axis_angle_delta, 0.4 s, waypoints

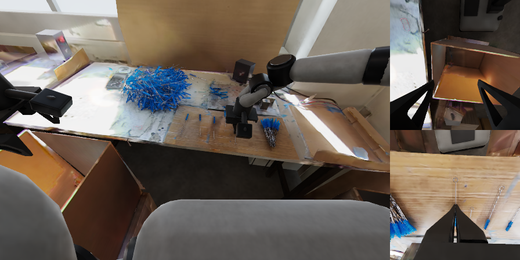R 444 -100 12, 0 1 -100, 13 99 1, 0. L 281 398 163, 3 1 -100, -100 -1 -3, 89. Base. Camera 62 61 412, 69 -1 -72, 0 -100 2

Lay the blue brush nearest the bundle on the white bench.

right position: -0.2 -0.2 0.2; rotation: -0.60 0.73 -0.32 1.2; gripper: 0.0
left position: 0.0 0.0 0.0
